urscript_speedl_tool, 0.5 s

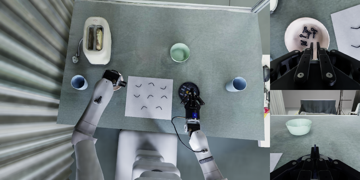R 318 989 149, 8 17 98, 100 0 -8, 4. L -108 972 194, -1 100 7, 93 3 -38, 10. Camera 1049, 0 99 15, 100 0 0

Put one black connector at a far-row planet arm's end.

speedl(in_tool([0.000, 0.000, 0.000, 0.00, 0.00, 0.00]), a=5) # right
rq_move(255) # right
speedl(in_tool([-0.001, -0.001, 0.014, 0.02, -0.07, 0.22]), a=5) # left
rq_move(228) # left
